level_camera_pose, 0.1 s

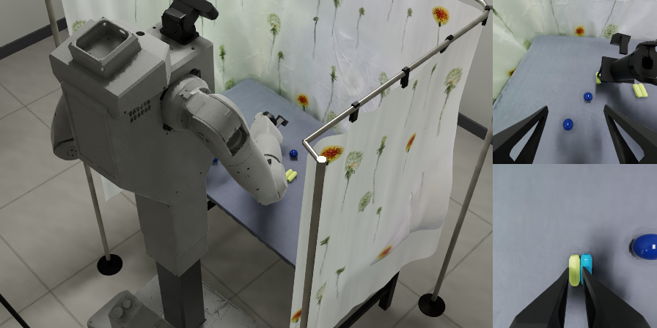R 86 1957 1997, 8 92 39, 74 21 -64, 21. L -83 1818 1954, 47 67 57, 77 0 -64, 89. Base. Head 0 57. Camera 1989, 0 72 70, 100 0 0
R522989749508592539574521436021 L479955739547567557577500436089 B500500500 E500500

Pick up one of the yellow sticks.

R520990749508592539575520436023
